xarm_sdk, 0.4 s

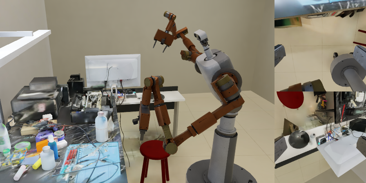R 467 -533 467, 41 -2 -91, 91 -3 41, 84. L 648 449 207, 11 -1 -99, -1 -100 1, 84. Base. Camera 692 1588 854, -2 -94 -34, -100 2 0
right.set_servo_cartesian([467.2, -533.2, 467.1, 155.6, 0.3, 88.1])
right.set_gripper_position(849)
left.set_servo_cartesian([647.5, 449.2, 206.9, 179.3, -6.5, -0.6])
left.set_gripper_position(849)
base.move(0.0, 0.0, 0.0)

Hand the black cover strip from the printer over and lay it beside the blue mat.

right.set_servo_cartesian([467.2, -533.3, 466.9, 155.6, 0.4, 88.1])
base.move(17.8, 9.9, -0.2)
